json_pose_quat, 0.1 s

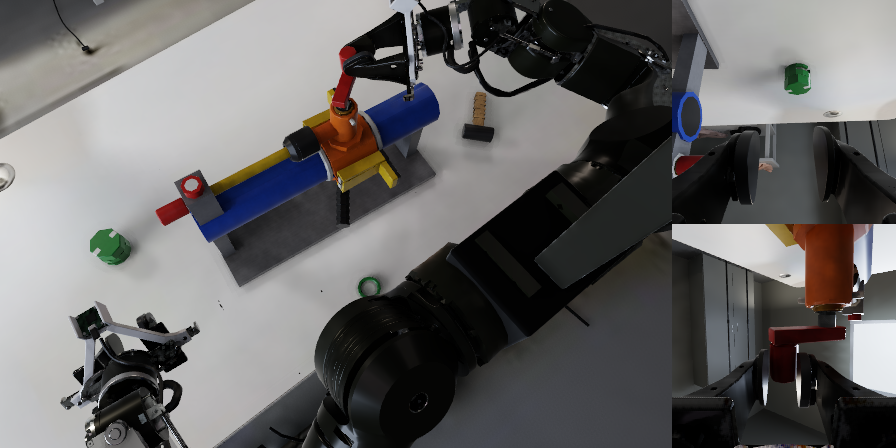R 364 -78 315, 54 81 -25, -83 56 1, 26. L 229 367 221, 71 -4 -71, 6 100 0, 38. Camera -6 206 852, 30 -21 -93, -58 -82 0
{"right": {"position": [0.364, -0.078, 0.315], "rotation": [0.537, -0.369, 0.700, 0.292], "gripper": 0.026}, "left": {"position": [0.229, 0.367, 0.221], "rotation": [0.384, 0.030, 0.923, -0.011], "gripper": 0.038}}

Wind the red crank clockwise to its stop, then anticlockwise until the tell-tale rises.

{"right": {"position": [0.376, -0.052, 0.319], "rotation": [0.543, -0.373, 0.693, 0.293], "gripper": 0.012}, "left": {"gripper": 0.039}}
